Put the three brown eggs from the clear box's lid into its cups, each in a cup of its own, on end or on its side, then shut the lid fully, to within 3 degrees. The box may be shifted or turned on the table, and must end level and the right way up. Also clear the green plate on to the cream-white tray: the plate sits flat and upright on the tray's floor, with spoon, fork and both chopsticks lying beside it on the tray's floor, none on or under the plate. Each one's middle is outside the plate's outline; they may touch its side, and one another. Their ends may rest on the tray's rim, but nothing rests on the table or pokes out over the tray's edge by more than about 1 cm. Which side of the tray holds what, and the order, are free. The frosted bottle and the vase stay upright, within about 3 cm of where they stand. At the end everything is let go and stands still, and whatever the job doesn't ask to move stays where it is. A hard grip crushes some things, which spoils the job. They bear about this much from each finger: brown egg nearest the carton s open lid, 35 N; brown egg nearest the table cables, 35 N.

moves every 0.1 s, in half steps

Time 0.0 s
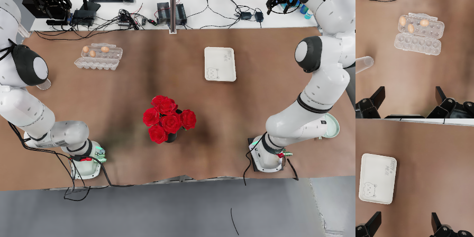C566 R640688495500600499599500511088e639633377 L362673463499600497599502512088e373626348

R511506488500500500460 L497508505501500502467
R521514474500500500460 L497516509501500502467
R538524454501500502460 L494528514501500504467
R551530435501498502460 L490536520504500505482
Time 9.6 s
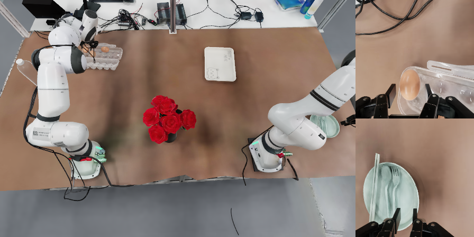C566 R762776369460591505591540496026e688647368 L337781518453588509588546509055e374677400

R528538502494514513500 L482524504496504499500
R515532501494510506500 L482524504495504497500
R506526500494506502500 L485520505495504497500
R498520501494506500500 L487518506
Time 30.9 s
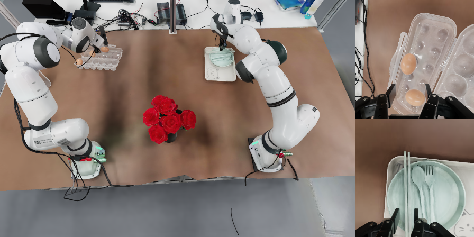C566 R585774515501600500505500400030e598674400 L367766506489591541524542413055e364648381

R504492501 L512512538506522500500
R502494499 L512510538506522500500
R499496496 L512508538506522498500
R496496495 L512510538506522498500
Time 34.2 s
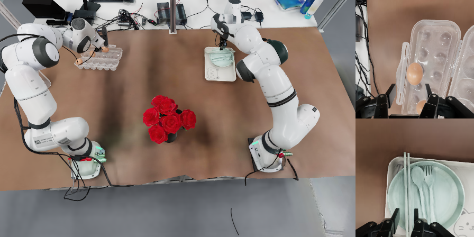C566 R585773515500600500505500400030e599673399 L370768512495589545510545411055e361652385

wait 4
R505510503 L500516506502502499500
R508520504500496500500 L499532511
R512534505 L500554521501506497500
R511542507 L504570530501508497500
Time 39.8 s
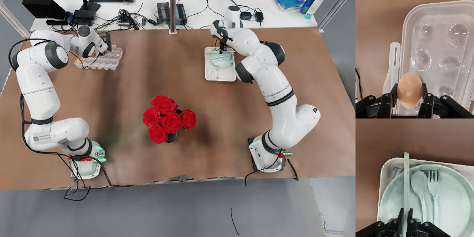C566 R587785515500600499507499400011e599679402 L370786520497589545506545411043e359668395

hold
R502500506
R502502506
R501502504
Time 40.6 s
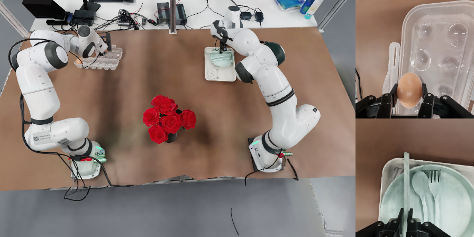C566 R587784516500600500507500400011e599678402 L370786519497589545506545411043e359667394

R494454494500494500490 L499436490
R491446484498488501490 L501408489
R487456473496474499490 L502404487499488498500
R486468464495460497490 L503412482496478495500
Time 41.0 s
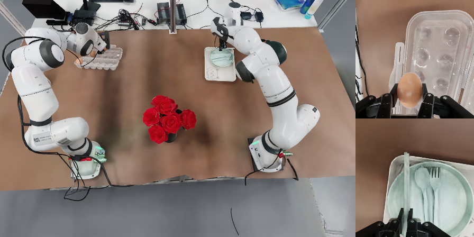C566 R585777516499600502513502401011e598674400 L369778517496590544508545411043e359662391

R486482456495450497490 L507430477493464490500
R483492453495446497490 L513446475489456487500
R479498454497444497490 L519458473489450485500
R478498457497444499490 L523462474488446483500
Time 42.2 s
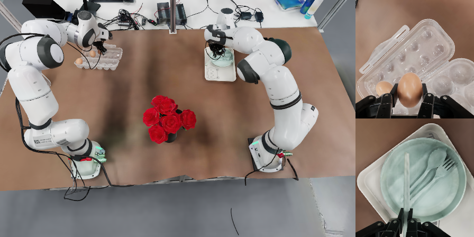C566 R573777499500600500581500441011e595662391 L373769498488597519574521436043e367648382

R481492466500446500490 L530470457490446482500
R481492466500444500490 L531472454490446482500
R479492467500444500490 L531474454491446484500
R479490467500446500490 L534474455491446484500
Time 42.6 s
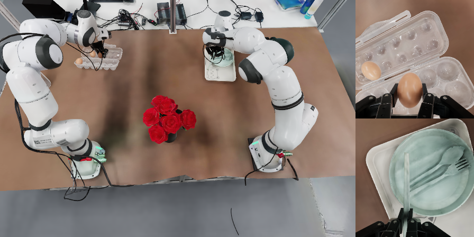C566 R569777493500600499594500465011e596659388 L375769489490599509589513457043e369645380

R487490479502460499490 L529476474496462487500
R490490482502464499490 L529476480496466487500
R491490486502466499490 L528476483496468487500
R491492486502468499490 L529476484496468487500
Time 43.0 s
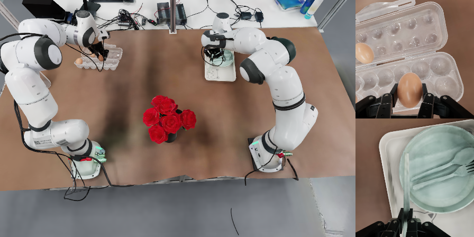C566 R566777490500600499599500483011e596657387 L376769483493600504596508473043e370643377

R494492489502474499490 L527476491498474488500
R496490493500478500490 L526476496499478490500
R496490495500478500490 L527476498499478490500
R497490497502478499490 L527476500499478490500
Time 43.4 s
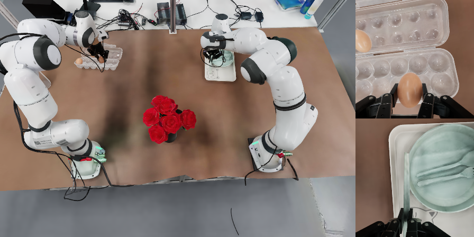C566 R564777487500600499600500494011e596655386 L377769479495600501598505483043e370642376

R497490497502478499490 L527474500499480490500
R496492495502480499490 L527474500499480490500
R497490499502484499490 L527474504501484491500
R501490502502490499490 L525474511502490493500
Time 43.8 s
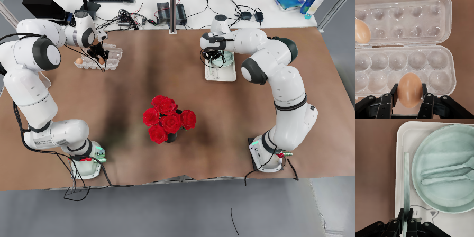C566 R563777486500600499600500501011e596654385 L378769477497600498600503491043e370641375

R504490505502492499490 L524476515504494492500
R504490507 L523476518504496492500
R505492509 L523476520504496492500
R505492509 L523476520504496492500
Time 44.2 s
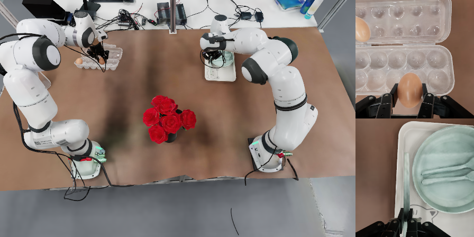C566 R563777486500600500600500503011e596654385 L379768476498600498600502493043e370641375

R502492508 L519478519504498494500
R502494506 L514484518
R502496506 L507492515
R503500503 L502500512
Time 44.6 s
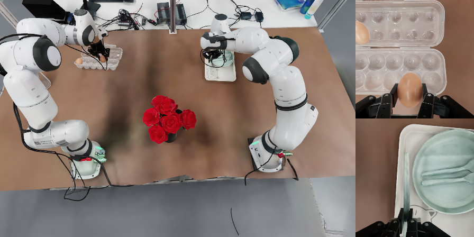C566 R564775486500600500600500505011e597654385 L381765478499600500600501494043e371640374

L499504509
L497506505
L499508504
L501508504
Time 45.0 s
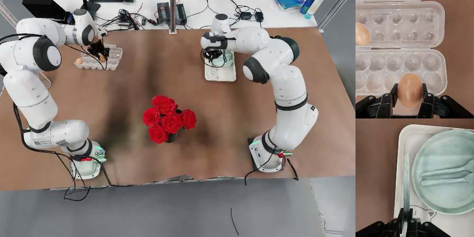C566 R564776486500600500600500505011e598653385 L380765478500600500600500493043e371640374

L501508504
L501506504
L501504504
hold
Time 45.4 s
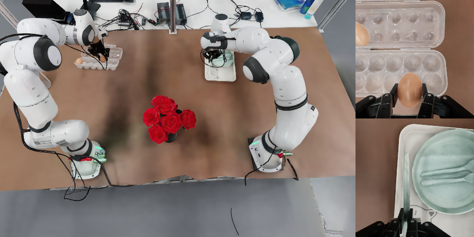C566 R564776486500600500600500505011e598654385 L381766479500600500600500493043e371640375

hold
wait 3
R496518501 L500514500
R492534501 L501528502
R492534501 L501528502
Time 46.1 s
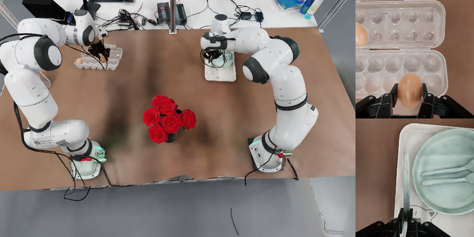C566 R564777486500600500600500505011e597654385 L381767479500600500600500493043e371641375

R492544502 L501532502
R493546504 L499530504
R493544504 L497526505
R494542506 L497524503
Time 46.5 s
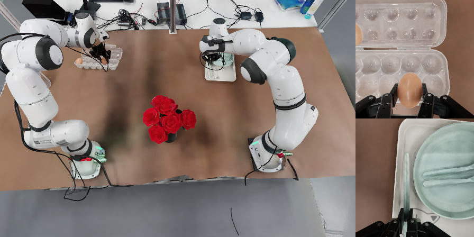C566 R563782485501600500600499506011e596656386 L381771478501600499600499493043e371643377

R494530506 L495516504
R494526508 L495514504
R494524508499504504490 L494516502
R494524508499504504490 L494518500
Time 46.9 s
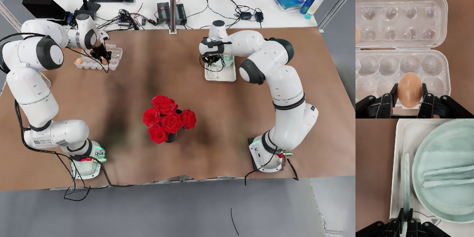C566 R564785485502600500600498506011e595658387 L381773478501600499600499493043e371644378

R494528508499504504490 L494520500
R494528508499504504490 L493520498
R492522507499504504490 L491514499
R490516507499504504490 L491510499
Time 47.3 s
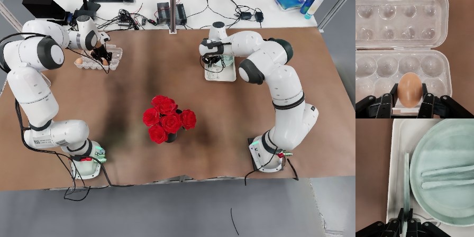C566 R565787485502600500600498506011e595659388 L382775478502600499600498493043e371644379

R490512507499504504490 L491506499
R488510508499504504490 L491504499
R488510508499504504490 L491504499
R490508507 L491504497
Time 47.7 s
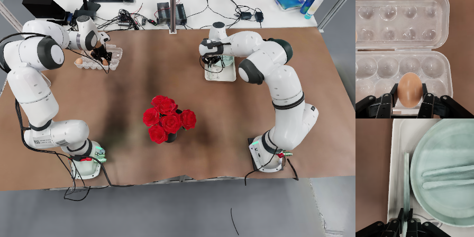C566 R564788485501600500600499504011e595659388 L381776479502600500600498493043e370645379

R492508509 L492504494
R496506506 L496502493
R499502503 L498500494
L499498496
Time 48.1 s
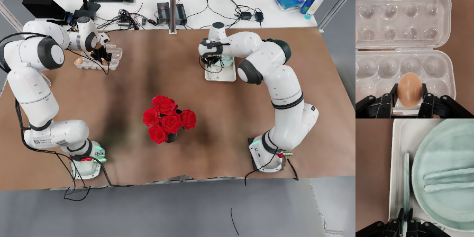C566 R563789486501600500600499504011e595661389 L381777478500600500600500492043e371645379

L499496498
R499496498 L497494499
R501496497 L497494499
R501498497 L499494498
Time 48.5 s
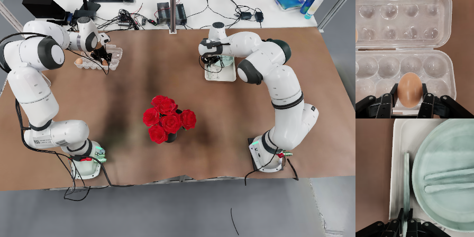C566 R563789487501600500600499504011e595661389 L381777478500600500600500493043e371645379

R501498496 L499494498
R501498496 L499494498
R501498496 L499496498
R501498496 L499498496
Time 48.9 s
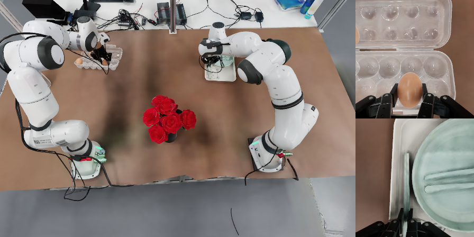C566 R563789487501600500600499504011e595661389 L381776479500600501600500493043e371644379

R501498496 L501500496
R501498496
R501498496
R501498497
R501498497
R501498497
R501498497
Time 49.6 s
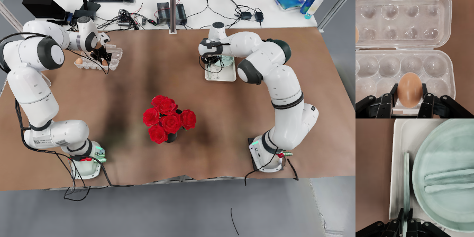C566 R563789487501600500600499504011e595661389 L381776478500600500600500493043e371644379

R501498497498500501514 L500500500498500501512
R501498497498500501507 L500500500498500501512
R501498497498500501507 L500500500498500501512
hold
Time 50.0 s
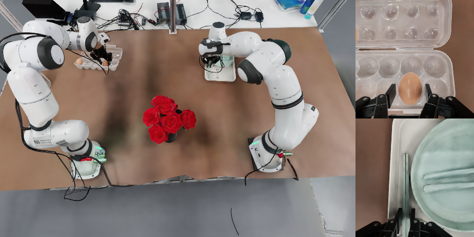C566 R563789486501600500600499504019e595661389 L381776478500600500600500493055e371644379

hold
hold
hold
hold
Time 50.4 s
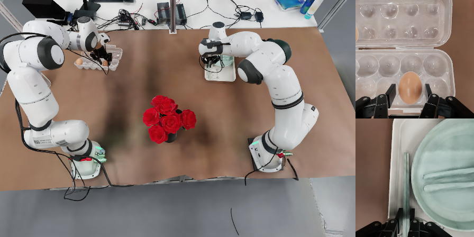C566 R563789486500600499600500504018e595660389 L381776478500600499600500493055e371644379

L499500504
L499500504
L499500504
L499500504
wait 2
R500484500 L501492502
R500466500 L501484502
R503440501 L501466502
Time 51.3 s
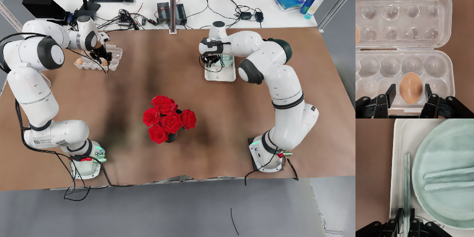C566 R563787486500600499600500504018e595659389 L380775478499600499600501493055e371644378

R508420504 L502448499
R517428507501512497500 L489438510501496497500
R526446510503524495500 L477434520501492497500
R533470512502538493500 L460454538501484497500
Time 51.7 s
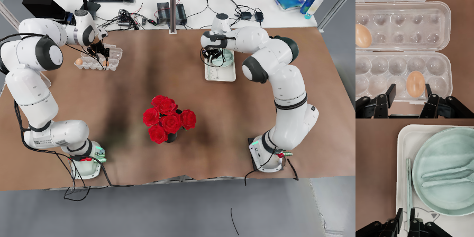C566 R563776488497600499600503498018e598655387 L378766481497600500600503495055e371642376

R535490512502546493500 L445480551501480496500
R527500506502538493500 L455500544500482494500
R525502507502540493500 L454518553499482492500
R526502508501544496500 L453526562499480490500
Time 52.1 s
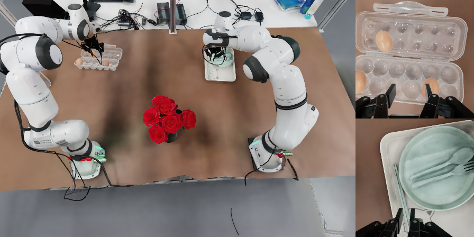C566 R567774489498600499598502479018e599654387 L369763486496600500600504504055e370644378

R523504507501536496500 L467526555499484490500
R526504510503538495500 L461526563499482490500
R528506514502542493500 L459526568499480490500
R523508512502536493500 L468522559501482489500
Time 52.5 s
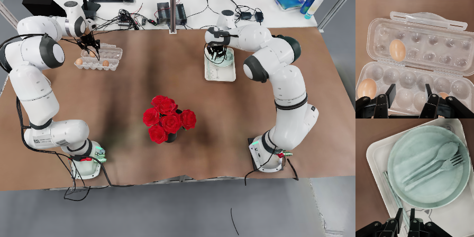C566 R571773491497600499592502461018e599654387 L360764493495600500599505512055e367649383

R525508513502540493500 L463522562501482489500
R526508517502546493500 L460522565500480487500
R531508519502552493500 L460520565500480487500
R533510523502554493500 L460522565502480487500
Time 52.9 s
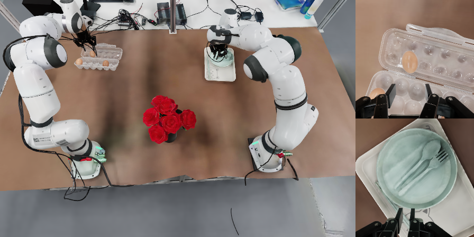C566 R574772492497600498581501442018e599654387 L352765500494600499598506520055e365656388

R534510527502556493500 L472522557502484487500
R534510527502556493500 L482522548502488487500
R533508529501556491500 L495520535502492487500
R531508530503556491500 L504516526503494489500
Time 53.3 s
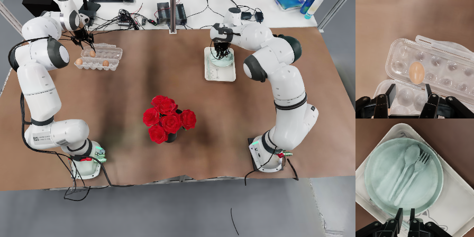C566 R580772494496600498563501422018e600654388 L348766505495600499597505525055e364662392

R529506533503556491500 L510514518503496489500
R528508533503554491500 L513512513501496489500
R520508529503540491500 L514512510501498489500
R519508527503536491500 L514512510501498489500
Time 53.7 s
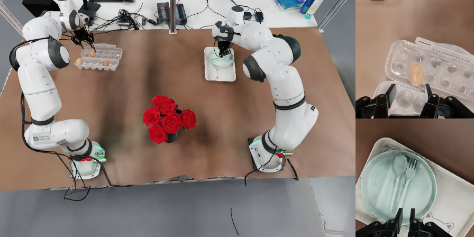C566 R584772496497600498542500409018e599655388 L348766506496600499596504527055e363663393

R517508526504534492500 L511512509501498489500
R517508526502534493500 L506510506501500491500
R514508525501526491500 L501506504
R514508525503526491500
